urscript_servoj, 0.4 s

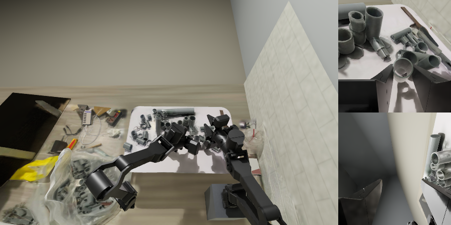R joints 9 48 19 19 -15 100, 306 -136 189, 90 40 -18, -25 13 -96, 54. L joints -45 84 38 7 4 -20, 270 -56 82, 50 -60 -63, -55 -78 30, 22. Camera -114 30 914, 54 1 -84, 0 -100 -2
servoj([0.1632, 0.8453, 0.3271, 0.3259, -0.2552, 1.7412]) # right
rq_move(94) # right
servoj([-0.7890, 1.4729, 0.6709, 0.1219, 0.0643, -0.3485]) # left
rq_move(189) # left

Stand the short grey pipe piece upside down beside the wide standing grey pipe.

servoj([0.2115, 0.7974, 0.3060, 0.2827, -0.2846, 1.7403]) # right
rq_move(95) # right
servoj([-0.7460, 1.4194, 0.6114, 0.2179, 0.1238, -0.6314]) # left
rq_move(204) # left
